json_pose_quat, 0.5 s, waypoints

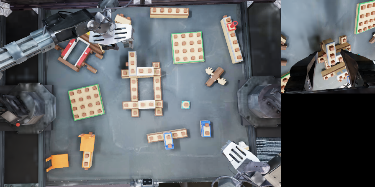R -178 -291 140, -1 -1 -100, -71 -70 1, 57. L 210 75 128, -3 -37 -93, -5 -93 37, 54. Camera -8 15 856, 7 1 -100, -3 -100 -1
{"right": {"position": [-0.178, -0.291, 0.140], "rotation": [0.004, 0.923, -0.384, -0.002], "gripper": 0.057}, "left": {"position": [0.210, 0.075, 0.128], "rotation": [0.189, 0.981, -0.030, -0.011], "gripper": 0.054}}

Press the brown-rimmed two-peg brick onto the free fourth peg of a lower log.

{"right": {"rotation": [0.003, 0.923, -0.385, -0.003], "gripper": 0.058}, "left": {"position": [0.262, 0.086, 0.117], "rotation": [0.151, 0.924, -0.349, 0.034], "gripper": 0.058}}
